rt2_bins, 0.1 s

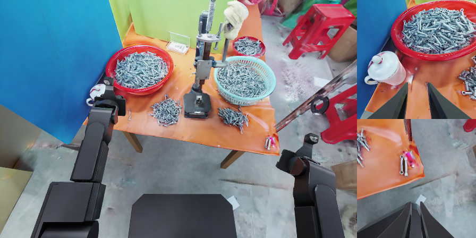R 378 -364 107, 48 -24 -84, -44 -90 0, 12. L 605 273 165, 84 11 -53, 1 -98 -18, 28. Base. Camera 217 24 674, 50 0 -87, 0 -100 0

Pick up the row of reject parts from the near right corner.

0 128 128 128 128 128 128 224 128 128 128 128 128 128 180 132 128 128
